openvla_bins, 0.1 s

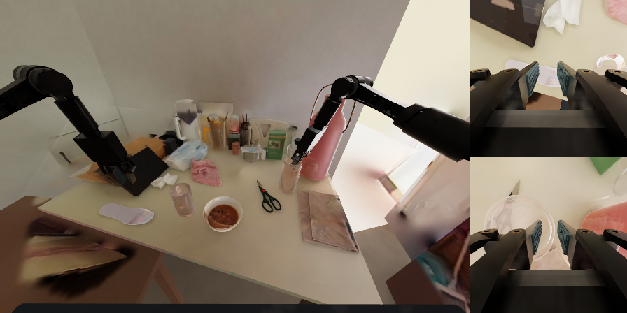R 279 35 694, -11 69 71, 75 -41 52, 27. L -415 87 579, 0 74 68, 100 -2 2, 30. Base. Camera 547, -1 -85 -53

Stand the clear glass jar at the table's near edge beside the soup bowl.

128 128 128 128 128 128 10 128 128 128 128 128 128 93 128 128 128
